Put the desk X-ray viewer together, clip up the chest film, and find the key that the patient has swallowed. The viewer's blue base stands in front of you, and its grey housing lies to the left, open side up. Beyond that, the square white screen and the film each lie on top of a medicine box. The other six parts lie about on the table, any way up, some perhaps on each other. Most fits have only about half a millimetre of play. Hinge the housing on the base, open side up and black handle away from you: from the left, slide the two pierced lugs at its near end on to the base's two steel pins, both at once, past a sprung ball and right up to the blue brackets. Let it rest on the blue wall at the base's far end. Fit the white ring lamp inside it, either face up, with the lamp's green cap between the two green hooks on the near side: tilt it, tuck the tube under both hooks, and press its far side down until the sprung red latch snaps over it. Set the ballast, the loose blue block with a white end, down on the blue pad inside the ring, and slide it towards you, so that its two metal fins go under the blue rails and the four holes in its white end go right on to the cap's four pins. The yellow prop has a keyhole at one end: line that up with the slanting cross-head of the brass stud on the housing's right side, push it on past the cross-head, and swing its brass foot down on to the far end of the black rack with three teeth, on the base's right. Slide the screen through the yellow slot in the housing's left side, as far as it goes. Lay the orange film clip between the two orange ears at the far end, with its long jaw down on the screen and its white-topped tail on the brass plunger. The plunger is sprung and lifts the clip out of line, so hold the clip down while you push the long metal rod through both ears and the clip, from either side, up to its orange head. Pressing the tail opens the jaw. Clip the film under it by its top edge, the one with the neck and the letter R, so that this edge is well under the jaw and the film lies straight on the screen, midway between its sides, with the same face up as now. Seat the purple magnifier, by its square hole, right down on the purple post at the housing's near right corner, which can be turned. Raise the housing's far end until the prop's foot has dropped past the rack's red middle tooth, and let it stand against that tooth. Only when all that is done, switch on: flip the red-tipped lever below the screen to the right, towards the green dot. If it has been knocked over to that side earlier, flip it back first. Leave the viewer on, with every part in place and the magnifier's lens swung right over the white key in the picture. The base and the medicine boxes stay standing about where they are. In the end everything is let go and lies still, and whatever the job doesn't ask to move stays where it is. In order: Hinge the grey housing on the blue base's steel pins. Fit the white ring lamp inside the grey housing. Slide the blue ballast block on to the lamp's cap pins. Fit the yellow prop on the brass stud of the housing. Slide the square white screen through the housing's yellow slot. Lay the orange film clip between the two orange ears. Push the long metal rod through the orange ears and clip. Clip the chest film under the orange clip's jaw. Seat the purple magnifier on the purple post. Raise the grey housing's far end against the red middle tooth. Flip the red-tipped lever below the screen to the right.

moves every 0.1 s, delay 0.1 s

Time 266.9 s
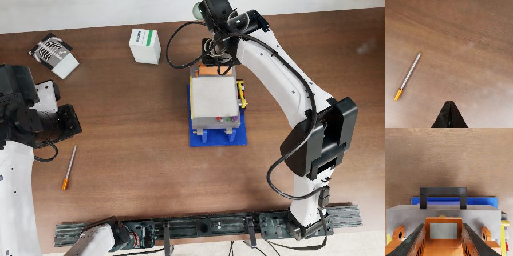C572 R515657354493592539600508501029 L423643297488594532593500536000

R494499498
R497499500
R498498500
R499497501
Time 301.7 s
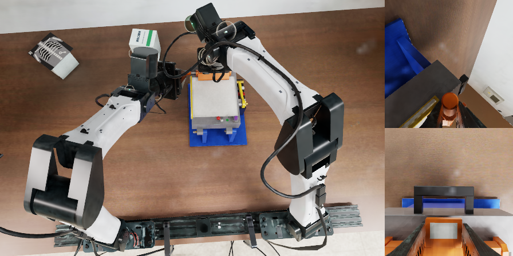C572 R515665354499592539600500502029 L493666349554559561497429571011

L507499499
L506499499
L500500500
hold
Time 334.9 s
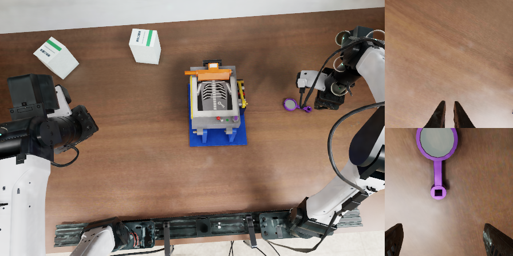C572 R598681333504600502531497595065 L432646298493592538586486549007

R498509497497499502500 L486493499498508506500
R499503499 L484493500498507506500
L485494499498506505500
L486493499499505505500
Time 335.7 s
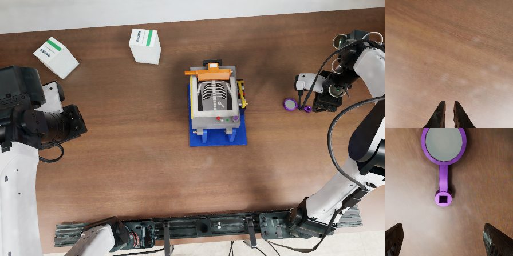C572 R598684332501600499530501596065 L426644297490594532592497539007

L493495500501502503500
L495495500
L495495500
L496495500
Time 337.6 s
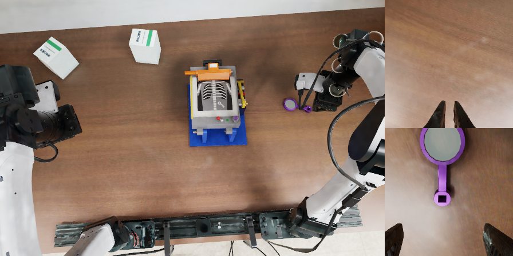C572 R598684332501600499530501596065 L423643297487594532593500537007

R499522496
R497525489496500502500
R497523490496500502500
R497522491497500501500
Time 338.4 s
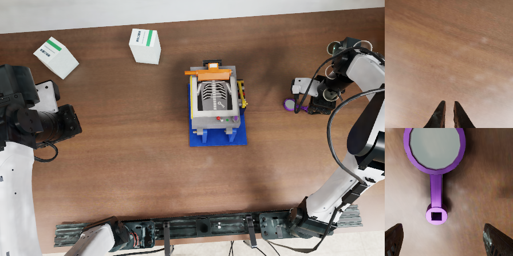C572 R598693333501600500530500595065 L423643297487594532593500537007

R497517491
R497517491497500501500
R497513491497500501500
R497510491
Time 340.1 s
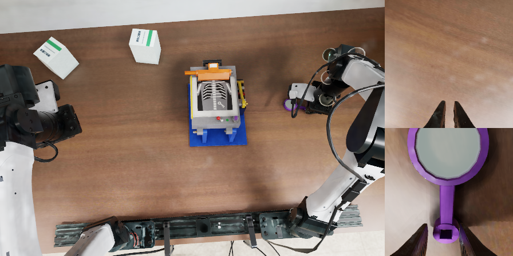C572 R598698331501600498530502595023 L423643297487594532593500537007

R500500500500500500480
R500500500500500500481
R500500500500500500481
R501487503502500500490
R502475506503500499490
R504463510505500498490
R506452517509500497490
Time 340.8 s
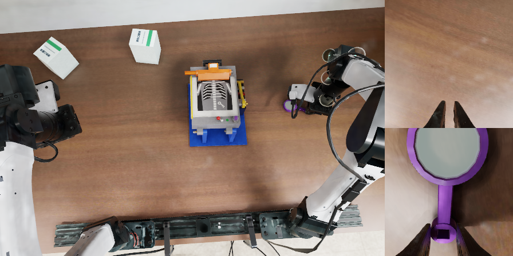C572 R597698330500600496530504595021 L423643297487594532593500537007

R499446515509503497490
R491445508507506498490
R480451501505512498490
R469458498504516498490
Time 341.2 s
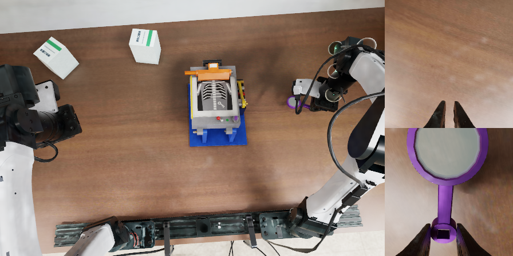C572 R596688328500600494533506594021 L423643297487594532593500537007

R473466500505515498490
R470464498505519498490
R464462493505524499490
R458460491505525499490
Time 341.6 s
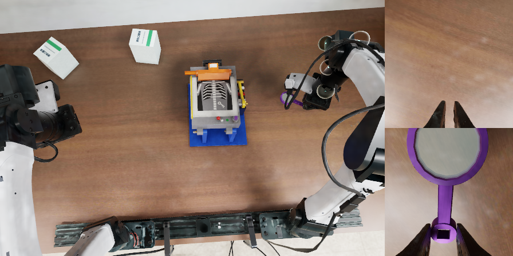C572 R587680326500600494546506589021 L423643297487594532593500537007

R458461492506526499490
R467468493505523499490
R467471492504524500490
R465471491504524500490
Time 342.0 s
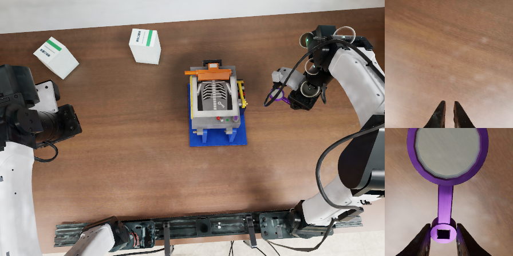C572 R575672323501600494563504578021 L423643297487594532593500537007

R468471494505521500490
R466469495506522500490
R464468495507524500490
R468469498508521501490
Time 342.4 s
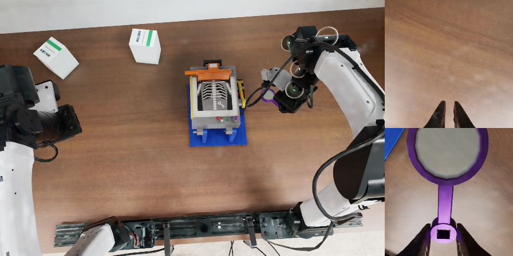C572 R564669319502600491576504564021 L423643297487594532593500537007

R466467499509522501490
R464466497508524501490
R468470498508521501490
R466470498508522501490
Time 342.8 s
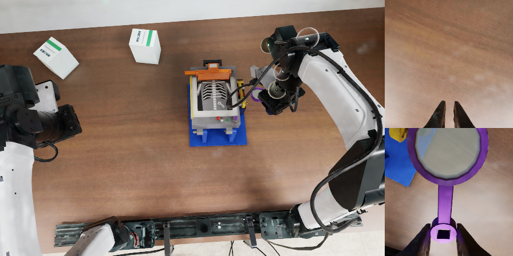C572 R554664316502600492587502549021 L423643297487594532593500537007

R464470496508524501490
R467472497508521502490
R468473497507522502490
R470474496507522502490
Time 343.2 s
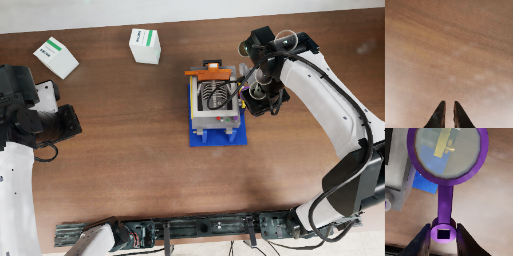C572 R544662314502600493594500535021 L423643297487594532593500537007

R469474497507520502490
R478479498506515502490
R482483500506514502490
R483487500505512502490
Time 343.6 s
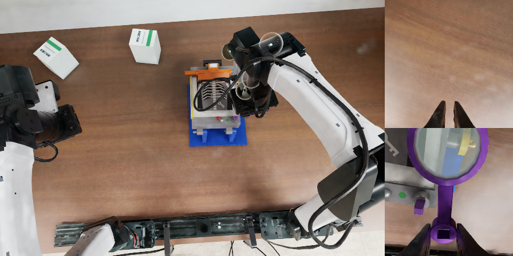C572 R535658311502600495598499517021 L423643297487594532593500537007

R482488499505511502490
R484488500505509502490
R489491502505507502490
R492494504504504502490
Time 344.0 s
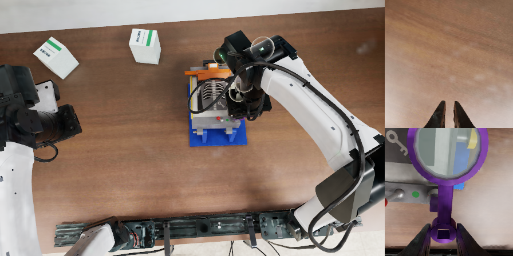C572 R532658309502600495600499509021 L423643297487594532593500537007

R494497504504503501490
R495500502503502501490
R495502500
R497501498
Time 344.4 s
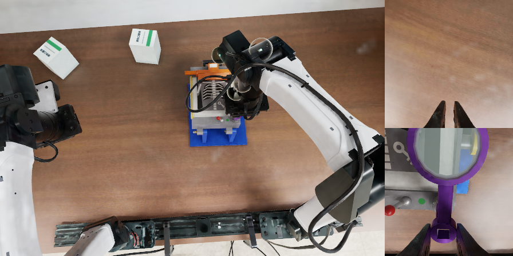C572 R530659311500600498600500505021 L423643297487594532593500537007

R497498499
R497496499
R497496500
R497496500
R497496500
R498496500
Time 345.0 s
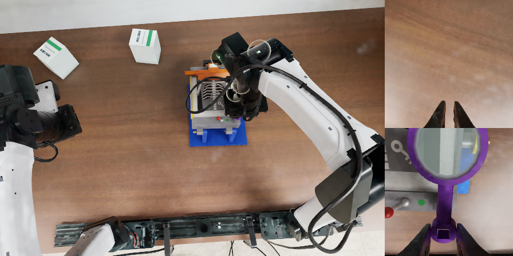C572 R530660310500600498600500505021 L423643297487594532593500537007

R499496500
R500496501
R500496501
R500496501
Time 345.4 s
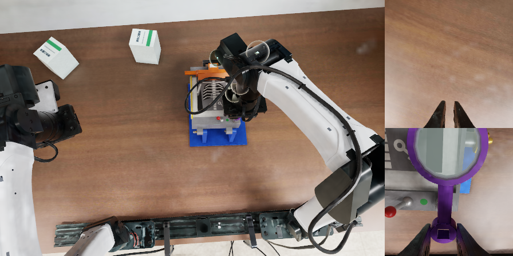C572 R530660310500600498600500505021 L423643297487594532593500537007

R500496500
R500496500
R500497501
R500497500
R500497500
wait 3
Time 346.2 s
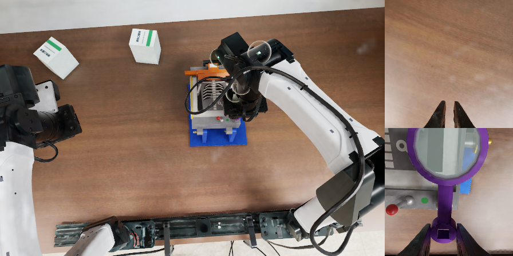C572 R530659310500600499600500505021 L423643297487594532593500537007

hold
R500503501
R500505501500498499490
R500507501
R500510499500497497490
R502510498499498497490
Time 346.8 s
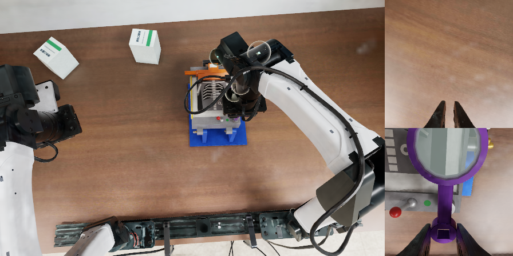C572 R529659311499600500600501505021 L423643297487594532593500537007

R503508498499498497490
R505507499499499497490
R505507499499499497490
R505506499499499497490
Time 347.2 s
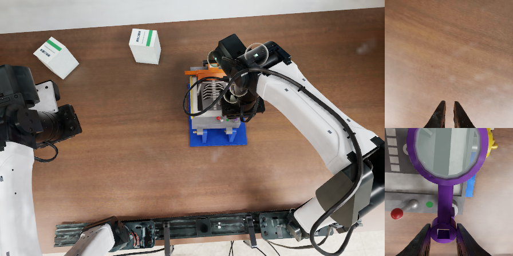C572 R528660311499600500600501506021 L423643297487594532593500537007

R504506499
R503505500
R502504500
R501503500
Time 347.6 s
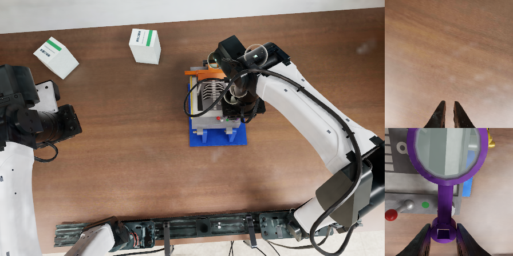C572 R529660310501600500600499506021 L423643297487594532593500537007

R501503500
R500502500
hold
hold
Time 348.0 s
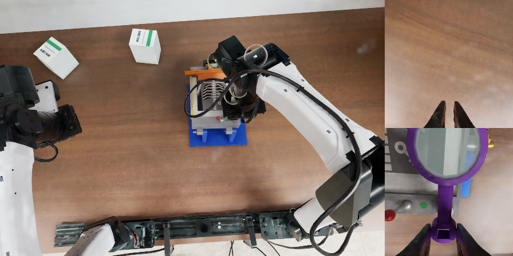C572 R529661310502600500600498507021 L423643297487594532593500537007

hold
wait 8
R500503500
R500506500
R500507500
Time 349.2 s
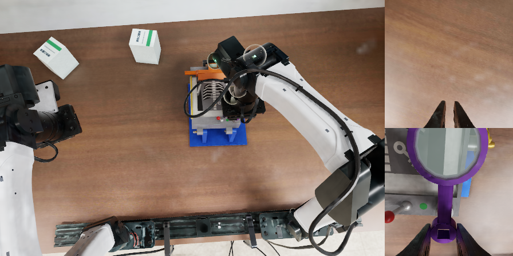C572 R529661311502600500600498507021 L423643297487594532593500537007

R501506498
R501505498
R501504498
R501503498
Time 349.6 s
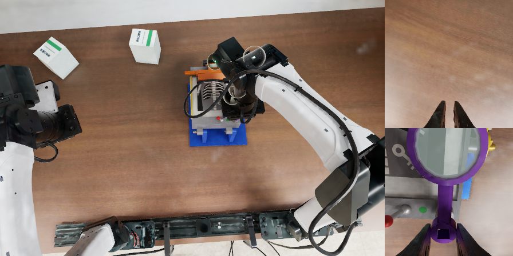C572 R529662311502600501600498507021 L423643297487594532593500537007

R500503499
R500503499
R500502499
R500502499
hold
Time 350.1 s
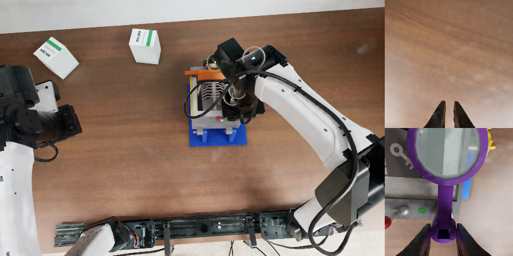C572 R529663311502600500600498507021 L423643297487594532593500537007

hold
hold
R500503499
R500506499
R500508499
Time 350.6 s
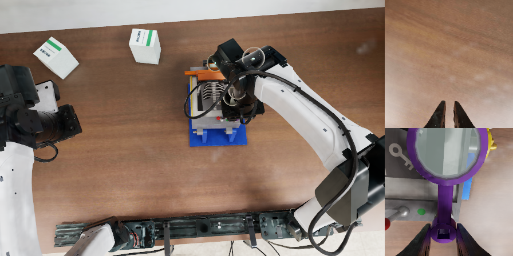C572 R529663311502600500600498507021 L423643297487594532593500537007

R500508499
R500505499
R500503499
R500503499
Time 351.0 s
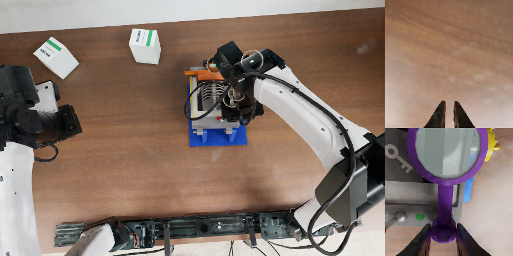C572 R530665311502600501600498507021 L423643297487594532593500537007

R500503499
R500503499
R500503499
R500503499
R500503499
R500503499499493500490
R500502499499486500490
R500502499499480500490
R500502499499477500490
R500502499499475500490
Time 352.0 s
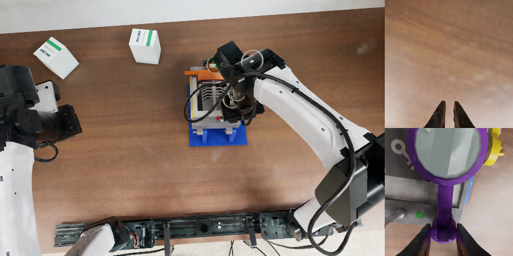C572 R530665311502600501598498519021 L423643297487594532593500537007

R500502499499475499490
R500502499499475499490
R500502499499475499490
R500502499499474499490
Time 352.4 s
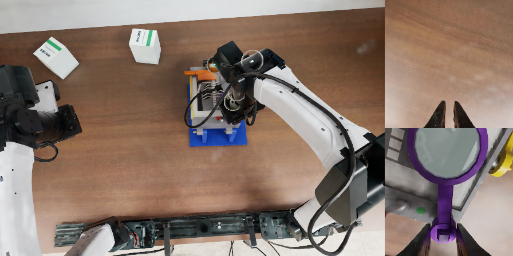C572 R530665311502600501591498542021 L423643297487594532593500537007

R500502499500474499490
R500502499500481500490
R500502499500488500490
R500502498500494500490
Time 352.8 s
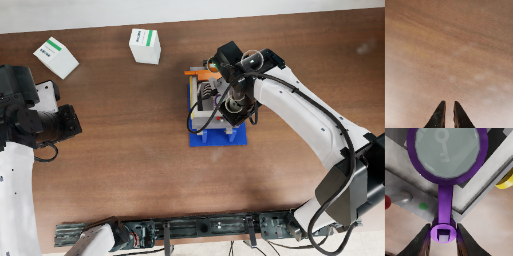C572 R529665311502600501581498559021 L423643297487594532593500537007

R500502498500497500490
R500502499
R500502499
R500502499
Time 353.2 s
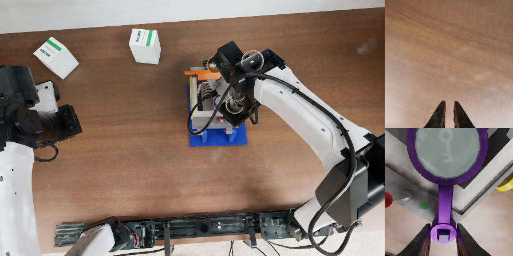C572 R529665311502600501578498562021 L423643297487594532593500537007

R500502499
R500501499500499500514
R500500499500500500511
R500500500500500500509
R499497501
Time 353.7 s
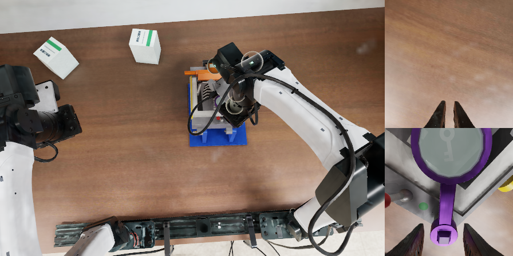C572 R530666311502600501578498563032 L423643297487594532593500537007

R498484502
R498471503500501499500
R494461516503505500500
R490458529507509502500
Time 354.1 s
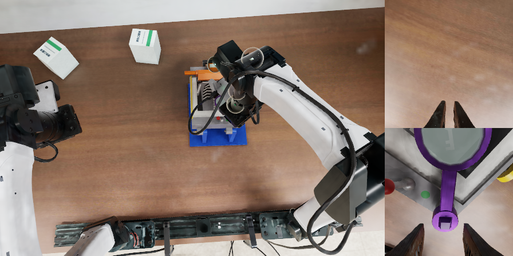C572 R530662310504600498578498563031 L423643297487594532593500537007

R486461539510514504500
R484464545512519504500
R485472548512522504540
R489480548512523503540
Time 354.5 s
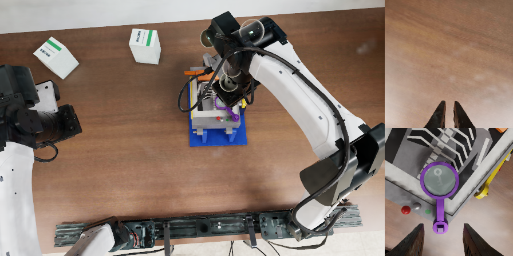C572 R525652319500600504582497557031 L423643297487594532593500537007

R495487537509520502534
R497492536508520502516
R495495540509521503507
R496496536509519503500
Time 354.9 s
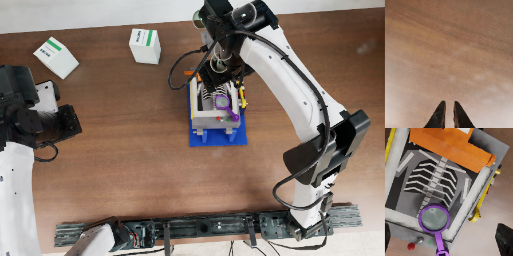C572 R520650332498599513591496542086 L423643297487594532593500537007

R496502537509519503500
R496505539509520504500
R497504537509519504500
R498509534508518503500
